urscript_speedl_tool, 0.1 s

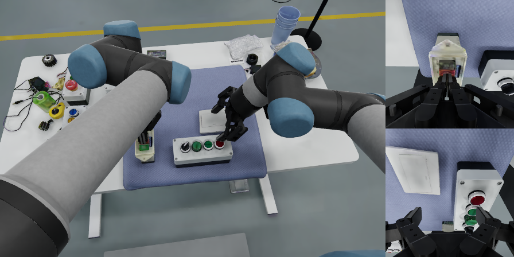R 79 625 347, -50 87 -6, 12 0 -99, 85. L -134 631 309, 7 87 -49, 99 0 13, 1. Camera 769, 1 88 47, 100 -1 0

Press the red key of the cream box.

speedl(in_tool([0.000, 0.000, 0.000, 0.00, 0.00, 0.00]), a=5) # right
rq_move(1) # right
speedl(in_tool([0.006, 0.001, 0.010, 0.00, 0.00, 0.00]), a=5) # left
rq_move(254) # left
